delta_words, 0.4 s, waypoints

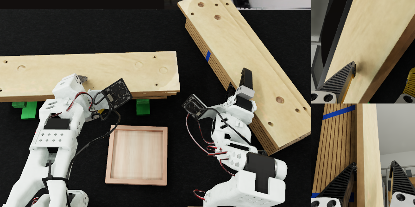R 180 468 273, 23 22 95, 31 -94 14, 33. L -120 473 252, 0 60 80, 39 74 -55, 57. Camera 573, 3 90 43, 100 -3 0

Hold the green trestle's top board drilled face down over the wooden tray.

R down 22 near 1 cw 1 tipleft 3 open 37 L right 1 down 15 near 12 tipaway 1 open 1
